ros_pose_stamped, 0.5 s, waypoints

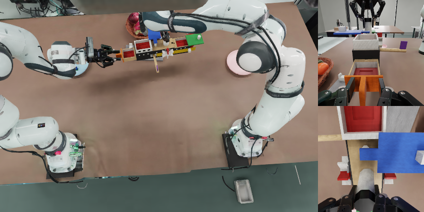R 490 -108 292, 2 -31 -95, 100 10 -1, 31. L 452 173 210, 11 -96 -25, -99 -11 1, 42. Camera -203 -15 1121, 34 -2 -94, -8 -100 -1
right_pose: {position: {x: 0.4905, y: -0.1081, z: 0.2920}, orientation: {x: 0.663, y: 0.731, z: -0.110, w: 0.115}}
right_gripper: {position: 0.0308}
left_pose: {position: {x: 0.4518, y: 0.1731, z: 0.2097}, orientation: {x: 0.593, y: -0.523, z: 0.453, w: 0.411}}
left_gripper: {position: 0.0423}

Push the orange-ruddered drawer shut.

right_pose: {position: {x: 0.4901, y: -0.1085, z: 0.2922}, orientation: {x: 0.663, y: 0.731, z: -0.110, w: 0.114}}
right_gripper: {position: 0.0000}
left_pose: {position: {x: 0.4674, y: 0.0870, z: 0.2016}, orientation: {x: 0.587, y: -0.524, z: 0.456, w: 0.416}}
left_gripper: {position: 0.0418}
